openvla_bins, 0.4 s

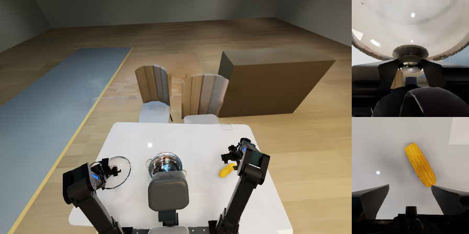R 397 308 968, -5 55 84, 4 84 -55, 85. L -451 373 965, -8 5 100, -99 14 -9, 43. Camera 1088, -3 -69 -72

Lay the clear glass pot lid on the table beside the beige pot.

139 147 152 97 83 104 255 106 156 155 127 117 116 0
